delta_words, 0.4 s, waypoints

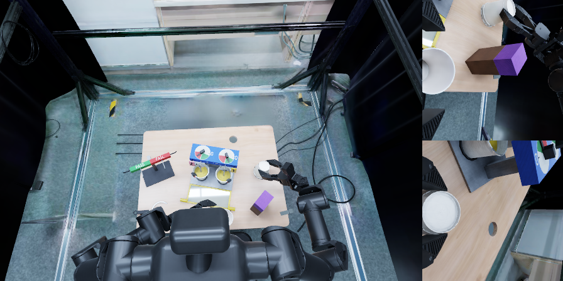R 273 1291 444, -62 58 53, 65 0 76, 64. L 31 1228 174, 81 56 16, 19 0 -98, 106. Camera 1379, -1 91 42, 100 1 0

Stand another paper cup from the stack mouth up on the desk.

R left 6 up 112 near 5 tipnear 1 ccw 1 tipleft 3 close 6 L left 17 up 97 away 19 tipaway 20 ccw 8 tipright 16
